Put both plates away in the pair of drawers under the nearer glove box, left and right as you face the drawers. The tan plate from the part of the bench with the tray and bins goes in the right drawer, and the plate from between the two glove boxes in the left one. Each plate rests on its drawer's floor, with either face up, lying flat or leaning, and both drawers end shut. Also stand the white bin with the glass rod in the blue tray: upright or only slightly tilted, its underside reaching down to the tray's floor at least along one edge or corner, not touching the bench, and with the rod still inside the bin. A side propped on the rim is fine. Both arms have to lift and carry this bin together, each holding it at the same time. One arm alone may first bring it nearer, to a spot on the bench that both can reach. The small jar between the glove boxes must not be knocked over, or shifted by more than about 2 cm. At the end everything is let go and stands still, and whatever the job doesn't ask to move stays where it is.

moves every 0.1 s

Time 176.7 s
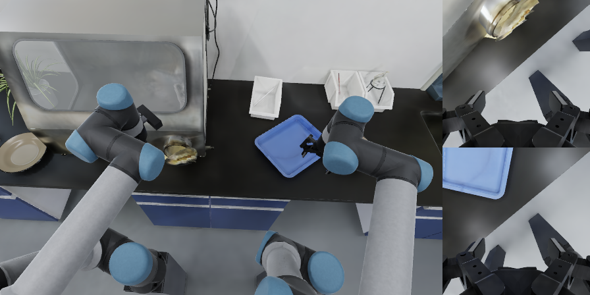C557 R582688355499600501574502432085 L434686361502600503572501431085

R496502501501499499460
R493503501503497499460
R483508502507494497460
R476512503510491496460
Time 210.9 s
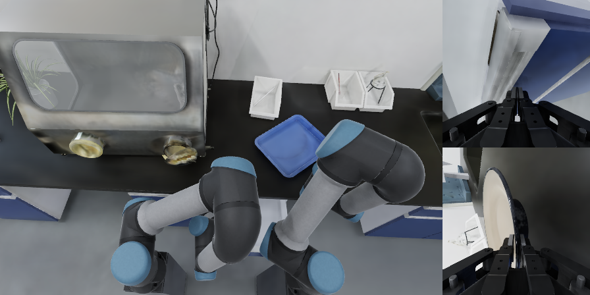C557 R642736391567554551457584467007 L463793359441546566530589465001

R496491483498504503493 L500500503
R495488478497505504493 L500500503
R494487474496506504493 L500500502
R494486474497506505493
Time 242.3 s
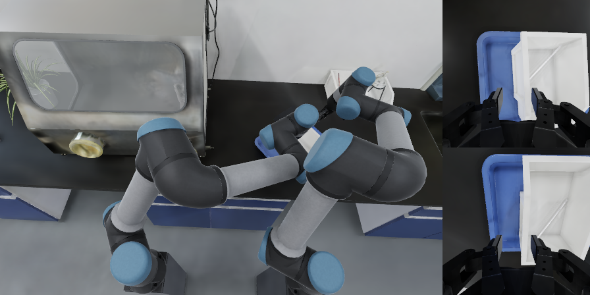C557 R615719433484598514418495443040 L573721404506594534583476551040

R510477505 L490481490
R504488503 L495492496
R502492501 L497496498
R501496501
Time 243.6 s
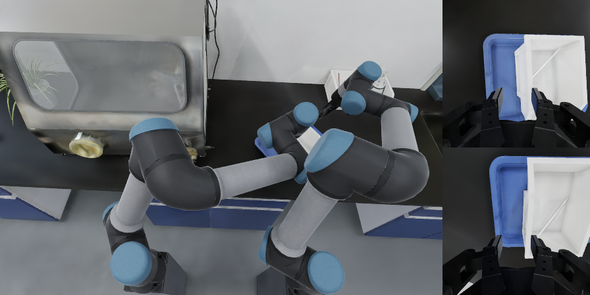C557 R617715433485598515418496442040 L571718403506594534583476551040

hold
hold
hold
hold
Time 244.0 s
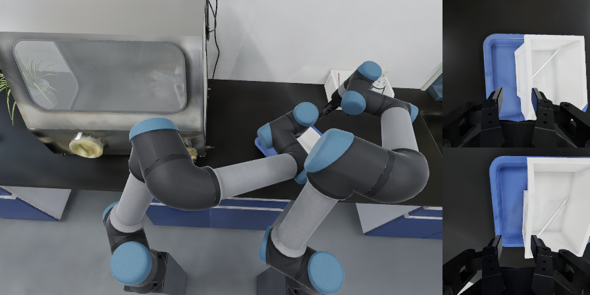C557 R617715433485598515418496442040 L571718403506594534583476551040

hold
hold
hold
hold
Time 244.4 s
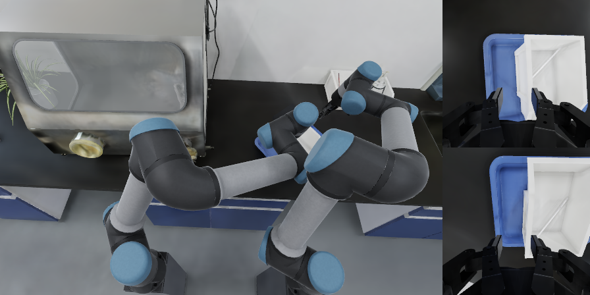C557 R617715433485598515418496442040 L571718403506594534583476551040

done
